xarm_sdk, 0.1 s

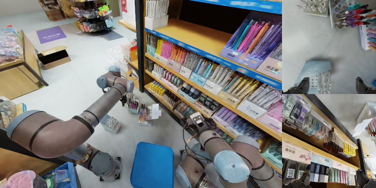R 150 -230 423, 86 -12 -50, 11 99 -5, 88. L 406 225 233, -30 7 -95, -44 -89 7, 87. Camera -129 68 966, 65 -4 -76, -9 -100 -3
right.set_servo_cartesian([150.5, -229.8, 422.7, -174.5, 60.1, 178.3])
right.set_gripper_position(850)
left.set_servo_cartesian([406.0, 225.4, 232.9, 175.6, 17.4, -27.8])
left.set_gripper_position(847)

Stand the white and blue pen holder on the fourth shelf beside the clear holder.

left.set_servo_cartesian([340.0, 273.6, 193.6, 179.2, 27.8, -27.3])
left.set_gripper_position(850)
